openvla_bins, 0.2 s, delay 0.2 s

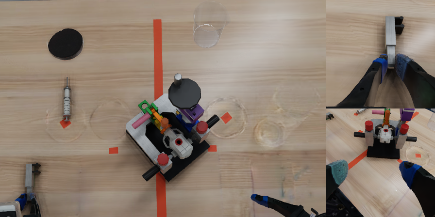R 125 173 615, -62 -52 59, 72 -67 18, 69. L -280 183 783, -7 -67 74, 100 -8 2, 10. Camera 816, 0 -30 -95

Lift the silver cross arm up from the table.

132 109 130 134 115 120 180 136 121 113 136 135 127 0
